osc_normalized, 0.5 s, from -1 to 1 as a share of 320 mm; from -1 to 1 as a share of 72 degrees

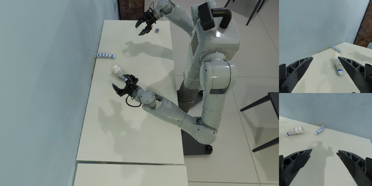R 361 -408 132, 75 30 -59, 38 -93 2, 79. L 455 59 144, 73 -65 -23, -65 -75 6, 79. Camera 300 618 982, 3 -49 -87, -100 -5 0

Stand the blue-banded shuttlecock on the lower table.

[0.000, 0.000, 0.000, 0.000, 0.000, 0.000, -1.00, -0.073, -0.182, -0.150, 0.069, 0.045, -0.023, -1.00]
